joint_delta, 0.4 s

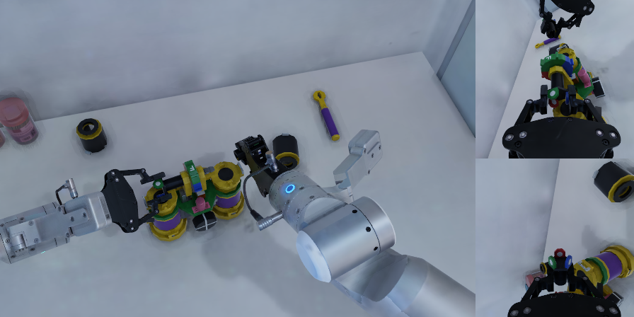R joints 37 28 -44 -102 122 -27 -53, 588 -101 145, 83 20 -53, -49 -20 -85, 17. L joints -57 34 69 -58 -32 -29 -42, 566 37 128, 30 -93 -22, -85 -15 -51, 25. Camera 205 -3 744, 53 -12 -84, -21 -98 0

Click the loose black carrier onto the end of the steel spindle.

R476467491512479452527483 L500500500500500500500475
